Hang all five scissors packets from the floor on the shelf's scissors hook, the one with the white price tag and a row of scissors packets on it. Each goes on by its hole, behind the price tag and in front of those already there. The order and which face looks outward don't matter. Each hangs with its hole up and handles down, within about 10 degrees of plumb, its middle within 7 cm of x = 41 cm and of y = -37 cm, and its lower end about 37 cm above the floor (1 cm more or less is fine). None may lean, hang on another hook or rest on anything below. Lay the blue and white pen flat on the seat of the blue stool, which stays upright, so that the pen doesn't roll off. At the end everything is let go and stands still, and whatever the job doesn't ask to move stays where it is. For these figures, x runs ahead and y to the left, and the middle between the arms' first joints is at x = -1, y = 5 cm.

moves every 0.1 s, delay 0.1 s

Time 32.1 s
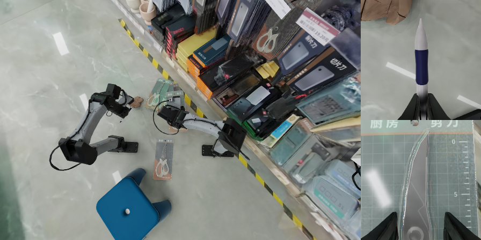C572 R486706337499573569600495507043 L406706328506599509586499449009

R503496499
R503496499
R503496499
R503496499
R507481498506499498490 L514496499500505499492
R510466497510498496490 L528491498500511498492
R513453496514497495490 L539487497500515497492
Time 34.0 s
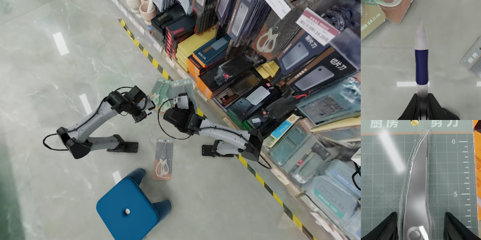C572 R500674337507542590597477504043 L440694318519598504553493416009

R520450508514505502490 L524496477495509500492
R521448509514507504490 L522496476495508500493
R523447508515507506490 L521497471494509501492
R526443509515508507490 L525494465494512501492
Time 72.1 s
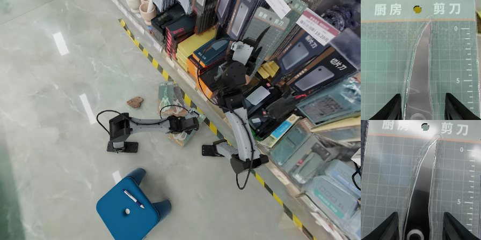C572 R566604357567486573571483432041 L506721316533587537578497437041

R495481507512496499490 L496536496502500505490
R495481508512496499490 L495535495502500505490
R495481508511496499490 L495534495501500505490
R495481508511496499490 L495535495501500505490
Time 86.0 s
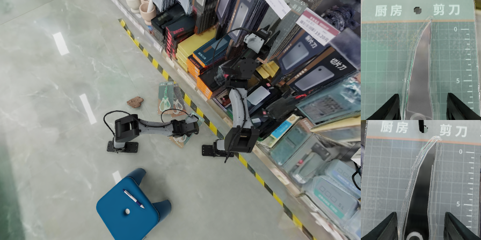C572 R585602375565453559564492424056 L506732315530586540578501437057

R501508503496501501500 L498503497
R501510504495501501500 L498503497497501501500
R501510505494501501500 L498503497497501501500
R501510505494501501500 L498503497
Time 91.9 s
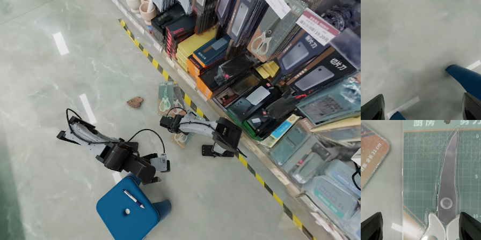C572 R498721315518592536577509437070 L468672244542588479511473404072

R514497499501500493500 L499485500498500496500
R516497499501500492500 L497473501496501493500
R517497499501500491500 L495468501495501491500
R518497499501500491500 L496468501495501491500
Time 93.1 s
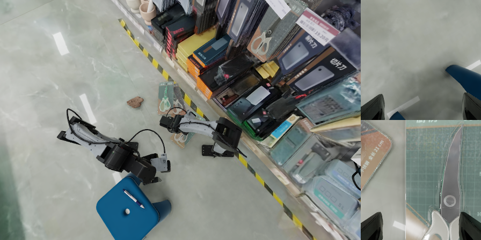C572 R498722315517592536577510437070 L468672244542588479511472405072

R513498499501500493500 L495472501496501493500
R513498499501500493500 L494472501496501493500
R513498499500500493500 L494473501496501493500
R513498499500500493500 L494474502496501493500
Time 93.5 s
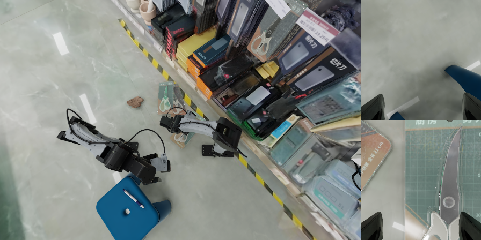C572 R498721315518592536577510437070 L468671244543588479511472405072

R513498498500500494500 L495474502496501493500
R512498499500500494500 L495474502496501493500
R512498499500500494500 L494474501496501493500
R512498499500500494500 L494474501496501493500
R512498499500500494500 L494474501496501493500
R512498499500500494500 L495474502496501493500
R511498499500500494500 L495474502496501493500
R508498499500500496500 L494474501496501493500
R505499499 L494474501496501493500
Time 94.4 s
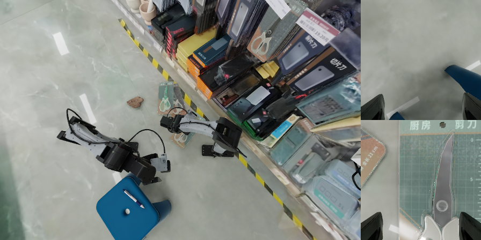C572 R500721315521591536577507437070 L468671244543588479511472405072

R503499500 L494474501496501493500
L495474502496501493500
L494474502496501493500
L500500500500500500500
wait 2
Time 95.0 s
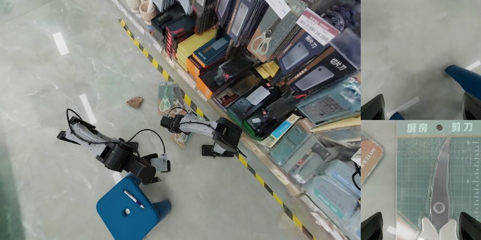C572 R501721315523591536577506436070 L468672244542588479511472405072

L500495501
L500491501499500497500
L499490500499500497500
L499490500498500497500
R501509499 L500491501498500497500
R502517499 L500491501499500497500
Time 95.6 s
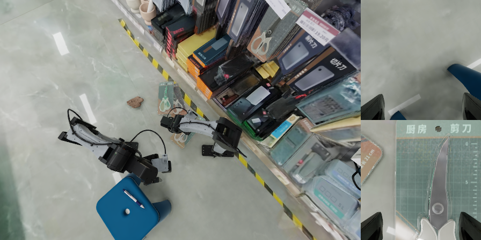C572 R501721315523591536577505436070 L468673244541589480512473404072

R502522499501501501500 L499490500499500497500
R496517502 L499490500499500497500
R492516504502501504500 L500491501499500497500
R491516504502501503500 L500491501498500497500
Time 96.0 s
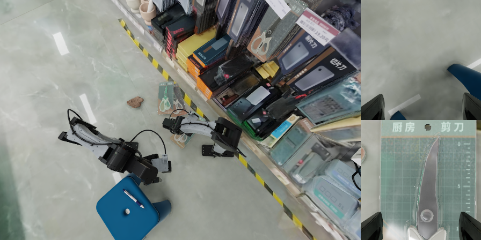C572 R504725314525590535577503436070 L468673244541589480512473404072

R494518503 L500490501498500497500
R495518502 L499490500499500497500
R495517502501502503500 L499491500499500497500
R494516502501502503500 L499491500499500497500
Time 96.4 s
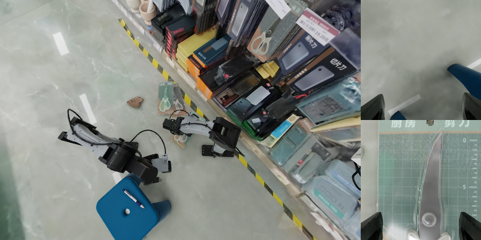C572 R504728314525590535577504436070 L468673244541589480512473404072

R494516502501502503500 L500490501498500497500
R494514502 L500491501498500497500
R495511502 L500491501499500497500
R494509502 L499490500499500497500
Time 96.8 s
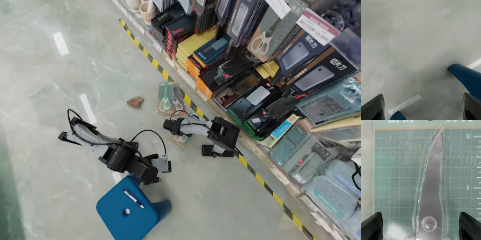C572 R504730314524590536577504436070 L468673244541589480512473404072

R495508502 L499491500499500497500
R495508501 L500490500498500497500
R495508501 L500490501498500497500
R495508501 L500491501499500497500
R495508501 L499490500499500497500
R495508501 L499490500499500497500
R495507501 L500490500499500497500
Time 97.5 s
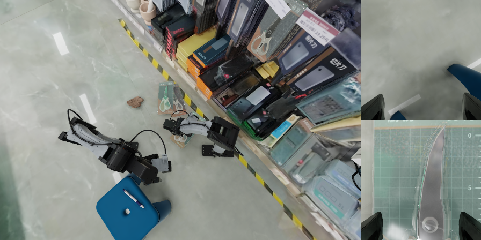C572 R504731314524590536577504436070 L468673244541589480512473404072

R496505501 L500490501498500497500
R496502501 L500490501498500497500
R496502501 L500490501499500497500
R496502501 L499490500499500497500
R496502501 L499490500499500497500
R496502501 L500490500498500497500
R496502501 L500490501498500497500
R496502501 L500490501499500497500
R496502501 L499491500499500497500
R497502500 L499490500499500497500
R498502500 L499490501499500497500
R498502500 L500490501498500497500
R498502500 L500490501498500497500
R498502500 L500491500499500497500
R498502500 L499490500499500497500
R498502500 L499490500499500497500
R498502500 L500490501498500497500
R498502500 L500490501498500497500
R498502500 L500490501499500497500
R498502500 L499490500499500497500
R501502500500500499500 L499490500499500497500
R504502499500500497500 L500490500498500497500
R508501499501500495500 L500490501498500497500
R510501499501500494500 L500490501499500497500
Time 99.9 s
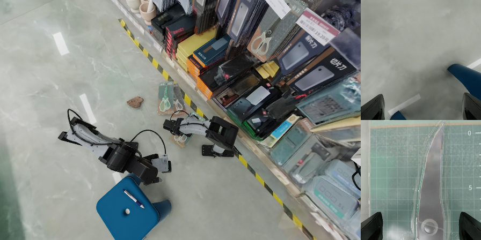C572 R504732314525590536576505435070 L468673244541589480512473404072

R512502498501500493500 L499490500499500497500
R513502497500500492500 L499490500499500497500
R512502496499500493500 L500490500498500497500
R511502495498500494500 L500490501498500497500
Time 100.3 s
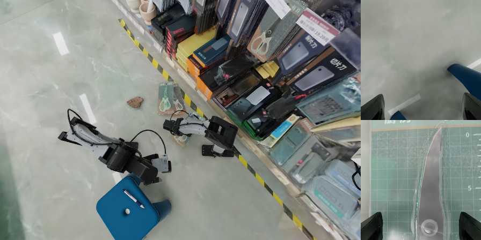C572 R504732315527588539576506435070 L468673244541589480512473404072

R511502494497500494500 L500490501499500497500
R511502494497500494500 L499491500499500497500
R510502494497500494500 L499490500499500497500
R510502494497500494500 L500490501498500497500
R510502494497500494500 L500491501498500497500
R510502494497500494500 L499490500499500497500
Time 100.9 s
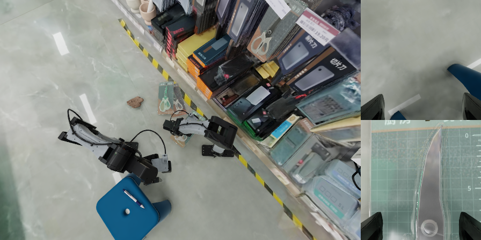C572 R505732316527588539576506435070 L468673244541589480512473404072

R510502494497500495500 L499490500499500497500
R510502494497500495500 L499490500499500497500
R510502493496500495500 L500490501498500497500
R509502493496500495500 L500490501498500497500
R510502493496499495500 L500491501499500497500
R509502493496499495500 L499490500499500497500
R509502493496499495500 L499490500499500497500
R511492495496499494500 L499490501498500497500
R513482497496499494500 L500491501498500497500
R513486497496499494500 L500490501499500497500
R512490497496499494500 L499490500499500497500
R508494496497498496500 L499490500499500497500
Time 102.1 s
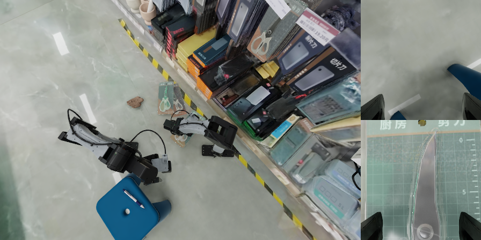C572 R506732316529588538575504434070 L468673244541589480512473404072

R507496496497497496500 L500490501499500497500
R507499496497497496500 L500490501498500497500
R507502496497497496500 L500490501498500497500
R508502496497497496500 L499491500499500497500
R508501495496497495500 L499490500499500497500
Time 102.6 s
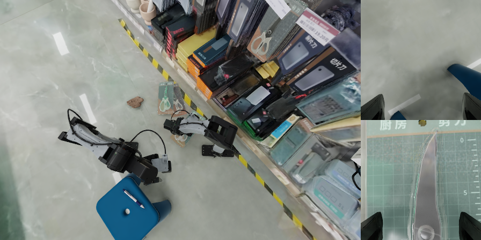C572 R506732316529588539575505434070 L468673244541589480512473404072

R508501495496497495500 L499490500499500497500
R508501495496497495500 L500490501498500497500
R508501495496497495500 L500491501498500497500
R508501495496498495500 L500490501499500497500
R508501495497498496500 L499490500499500497500
R508501496497499496500 L499490500499500497500
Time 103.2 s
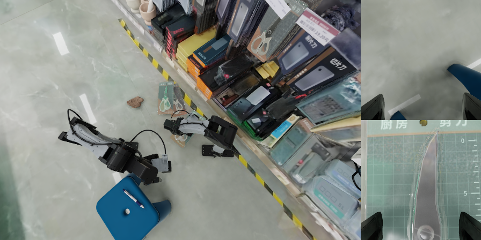C572 R506732316529588539576504435070 L468673244541589480512473404072

R508501496497499496500 L499490500499500497500
R508501495497499496500 L500490501498500497500
R508501495497499497500 L500490501498500497500
R508501496497500497500 L500491501499500497500
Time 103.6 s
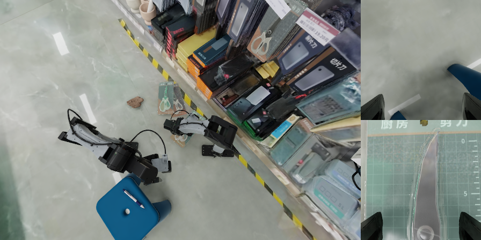C572 R506732316529588539576503435070 L468673244541589480512473404072

R508501496497500497500 L499491500499500497500
R508501496497500497500 L499490500499500497500
R508501495497500497460 L500490500498500497500
R508501495497500497460 L500490501498500497500
R505500496498500498460 L500490501499500497500
R504500497498500499460 L499490500499500497500
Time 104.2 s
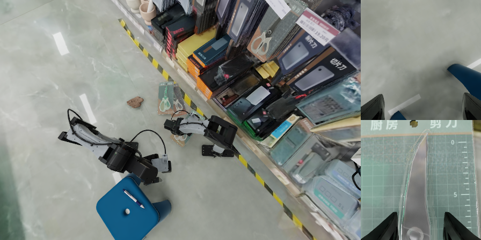C572 R507732316531587538576501435042 L468673244541589480512473404072

R504500497498500499460 L499490500499500497500
R504500497498500499460 L500490501499500497500
R504490496 L500490501498500497500
R504480496 L500490501498500497500
R508458492 L499491500499500497500
R511437489 L499490500499500497500
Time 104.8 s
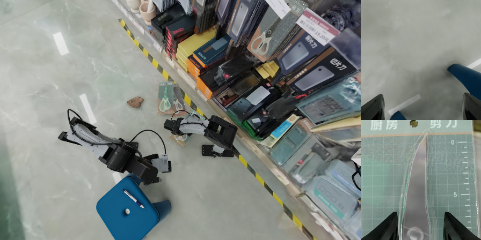C572 R508732315532587537576500435042 L468673244541589480512473404072

R513420486 L499490500499500497500
R519416482 L500490501498500497500
R525446480498500494490 L500490501498500497500
R528474482496501489490 L500490501499500497500
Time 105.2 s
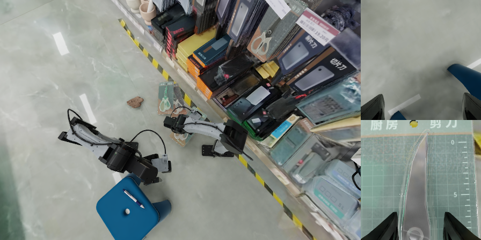C572 R509713313528588538576503436042 L468673244541589480512473404072

R522490487496501490490 L499491500499500497500
R514492491497501494490 L499490500499500497500
R510492493498501496490 L500490500499500497500
R509492494499501497490 L500490501498500497500
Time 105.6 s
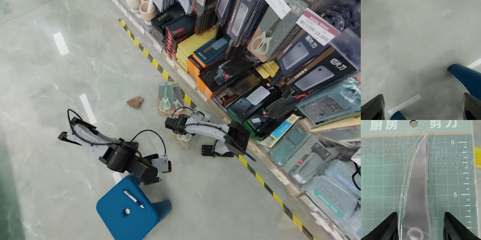C572 R513711311534587536576497435042 L468673244541589480512473404072

R508492494499500497490 L500490501498500497500
R508492494499500497490 L500490501499500497500
R508492494499500497490 L499490500499500497500
R508492494499500497490 L499490500499500497500
R508492494499500497490 L500490501498500497500
R508492494499500497490 L500490501498500497500
R507493495 L500490500499500497500
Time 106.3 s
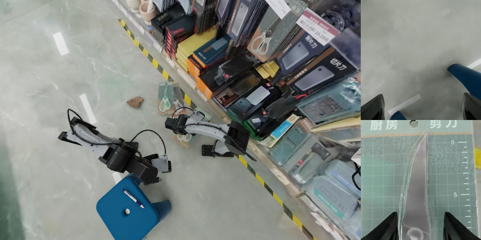C572 R514710311535587535576496436042 L468673244541589480512473404072

R505493497 L499491500499500497500
R502494499 L499490500499500497500
R500495500 L500490501498500497500
R499495500 L500490501498500497500
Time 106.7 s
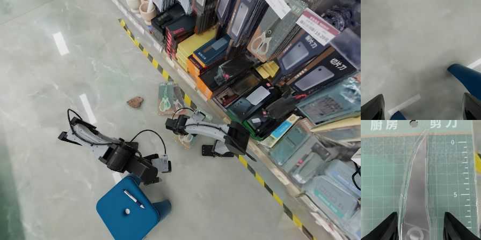C572 R515710310537586534576493436042 L468673244541589480512473404072

R499495500 L500490501499500497500
R499495500 L499490500499500497500
R499495500 L499490500499500497500
R499495500 L500490501499500497500
R499495500 L500490501498500497500
R498495500 L500490501498500497500
R498496501 L499490500499500497500
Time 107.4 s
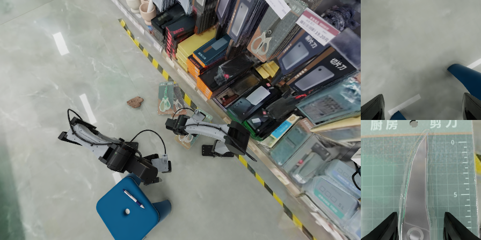C572 R516710309538586534576492435042 L468673244541589480512473404072

R498496501 L499490500499500497500
R498497501 L499490500499500497500
R498497501 L500490501498500497500
R498498501 L500490501498500497500
R497498501 L500490501499500497500
R497498501 L499490500499500497500
R497498501 L499490500499500497500
R498499501 L499491500499500497500
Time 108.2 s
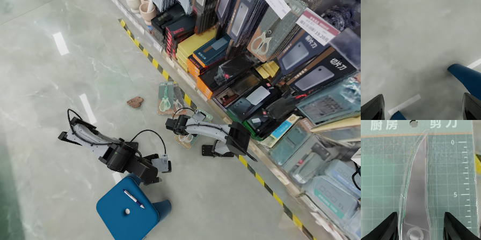C572 R516709309537586534576493435042 L468673244541589480512473404072

R498499501 L500490501498500497500
R498499501 L500490501498500497500
L500490501499500497500
R498499501 L499490500499500497500
R498499501 L499490500499500497500
L499490500498500497500
L500490501498500497500
L500490501499500497500
L499491500499500497500
R482483504504493502490 L499490500499500497500
R465467508507486505490 L500490501499500497500
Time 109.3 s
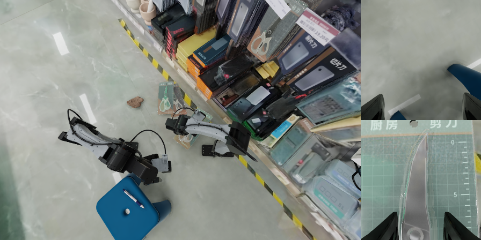C572 R515708310536587535576494436042 L468673244541589480512473404072

R454452512511480505490 L500490501498500497500
R457448515513478501490 L500490501498500497500
R468446518515477496490 L499490500499500497500
R474445520517477493490 L499491500499500497500
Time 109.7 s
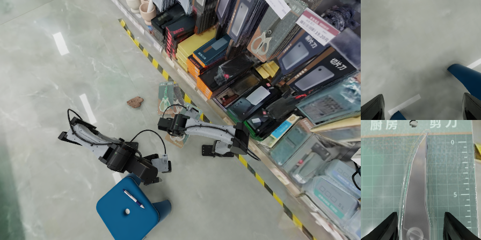C572 R500692311517586547586511450042 L468673244541589480512473404072

R486442527520479489490 L499490500499500497500
R493440532523480487490 L500490501498500497500
R508442540525485483490 L500490501498500497500
R520443545527488481490 L500490501499500497500
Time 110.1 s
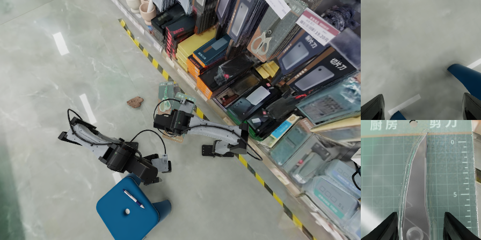C572 R494673317507577563594516470042 L468673244541589480512473404072

R534444547527493480490 L499490500499500497500
R543441547528496481490 L499490500499500497500
R547439543530500483490 L500490501499500497500
R548441540530503484490 L500490501498500497500
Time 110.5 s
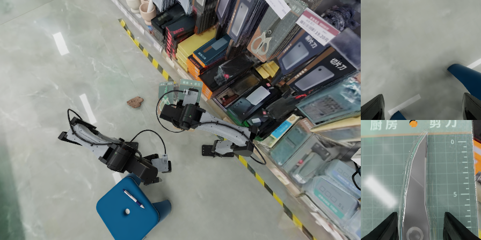C572 R507659329515561578598503479042 L468673244541589480512473404072

R546444533531506485490 L500490501498500497500
R543445529530508485490 L499490500499500497500
R538439522531510489490 L499490500499500497500
R536431518532512494490 L499490500499500497500
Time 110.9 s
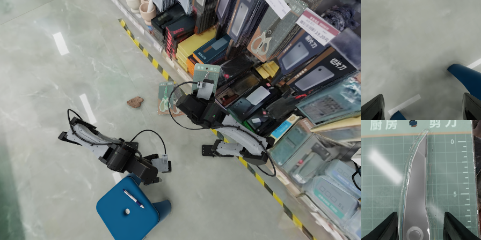C572 R524644337524538589597495476042 L468673244541589480512473404072

R535425514531515497490 L500490501498500497500
R536422512530518499490 L500490501498500497500
R537428514525521498490 L500490501499500497500
R538436516521523496490 L499491500499500497500
